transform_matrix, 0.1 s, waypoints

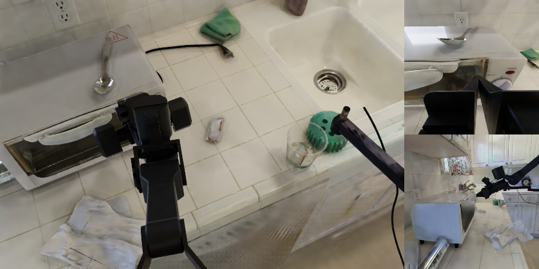R 507 -32 176, 92 10 -38, 11 -99 0, 0. Camera -8 -22 808, 54 -16 -82, -32 -95 -2
matrix: 0.375 0.110 0.921 0.507 0.045 -0.994 0.101 -0.032 0.926 0.003 -0.377 0.176; gripper: 0.000

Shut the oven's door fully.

matrix: 0.365 0.107 0.925 0.513 0.045 -0.994 0.097 -0.032 0.930 0.006 -0.368 0.177
